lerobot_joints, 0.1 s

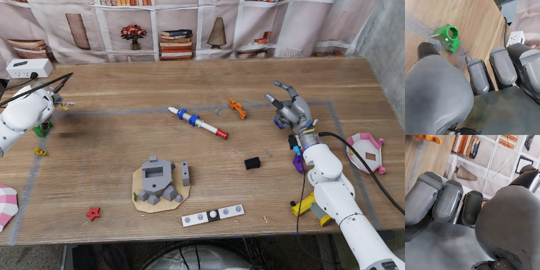R joints -50 -35 -17 -77 40 15 3, 659 -265 170, 52 85 10, -80 44 41, 95, tips -60 -111 232, -64 -227 231, -14 -138 140, 5 -143 133, 21 -150 124. L joints -1 52 69 -67 64 -2 -33, 687 469 82, -6 70 -71, 100 8 -1, 53, tips -71 138 223, -72 202 222, -32 150 130, -10 154 129, 2 168 110. Camera 34 -9 875, 57 -4 -82, -7 -100 0
{"right_j1.pos": -50.3, "right_j2.pos": -34.8, "right_j3.pos": -16.9, "right_j4.pos": -77.2, "right_j5.pos": 39.7, "right_j6.pos": 14.7, "right_j7.pos": 3.5, "right_grip.pos": 100, "right_thumb_x.pos": -60.4, "right_thumb_y.pos": -111.4, "right_thumb_z.pos": 232.2, "right_index_x.pos": -63.6, "right_index_y.pos": -227.1, "right_index_z.pos": 230.8, "right_middle_x.pos": -14.1, "right_middle_y.pos": -137.9, "right_middle_z.pos": 139.7, "right_ring_x.pos": 5.0, "right_ring_y.pos": -143.1, "right_ring_z.pos": 133.0, "right_little_x.pos": 20.5, "right_little_y.pos": -149.8, "right_little_z.pos": 123.6, "left_j1.pos": -0.6, "left_j2.pos": 51.7, "left_j3.pos": 69.3, "left_j4.pos": -66.8, "left_j5.pos": 64.2, "left_j6.pos": -1.6, "left_j7.pos": -33.3, "left_grip.pos": 56, "left_thumb_x.pos": -70.9, "left_thumb_y.pos": 138.0, "left_thumb_z.pos": 222.8, "left_index_x.pos": -71.7, "left_index_y.pos": 201.8, "left_index_z.pos": 222.5, "left_middle_x.pos": -32.2, "left_middle_y.pos": 149.7, "left_middle_z.pos": 130.0, "left_ring_x.pos": -9.6, "left_ring_y.pos": 153.8, "left_ring_z.pos": 128.5, "left_little_x.pos": 2.5, "left_little_y.pos": 167.8, "left_little_z.pos": 110.4}

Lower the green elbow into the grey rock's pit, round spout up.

{"right_j1.pos": -50.3, "right_j2.pos": -34.8, "right_j3.pos": -16.9, "right_j4.pos": -77.2, "right_j5.pos": 39.7, "right_j6.pos": 14.7, "right_j7.pos": 3.5, "right_grip.pos": 100, "right_thumb_x.pos": -60.4, "right_thumb_y.pos": -111.4, "right_thumb_z.pos": 232.2, "right_index_x.pos": -63.6, "right_index_y.pos": -227.1, "right_index_z.pos": 230.8, "right_middle_x.pos": -14.1, "right_middle_y.pos": -137.9, "right_middle_z.pos": 139.7, "right_ring_x.pos": 5.0, "right_ring_y.pos": -143.1, "right_ring_z.pos": 133.0, "right_little_x.pos": 20.5, "right_little_y.pos": -149.8, "right_little_z.pos": 123.6, "left_j1.pos": -0.7, "left_j2.pos": 51.6, "left_j3.pos": 69.5, "left_j4.pos": -66.5, "left_j5.pos": 64.2, "left_j6.pos": -1.6, "left_j7.pos": -33.3, "left_grip.pos": 55, "left_thumb_x.pos": -71.3, "left_thumb_y.pos": 137.2, "left_thumb_z.pos": 222.9, "left_index_x.pos": -71.7, "left_index_y.pos": 201.8, "left_index_z.pos": 222.5, "left_middle_x.pos": -32.2, "left_middle_y.pos": 149.7, "left_middle_z.pos": 130.0, "left_ring_x.pos": -9.6, "left_ring_y.pos": 153.8, "left_ring_z.pos": 128.5, "left_little_x.pos": 2.5, "left_little_y.pos": 167.8, "left_little_z.pos": 110.4}
